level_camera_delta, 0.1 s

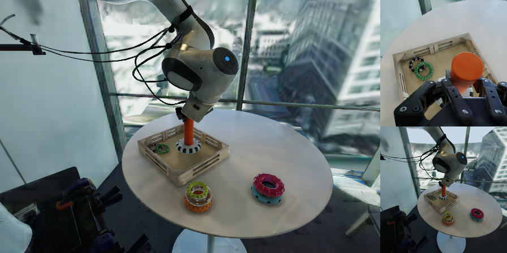R -6 303 648, -26 71 66, 94 1 35, 40. Camera 489, 0 47 88, 100 0 0

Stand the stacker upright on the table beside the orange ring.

R509460486501500500478
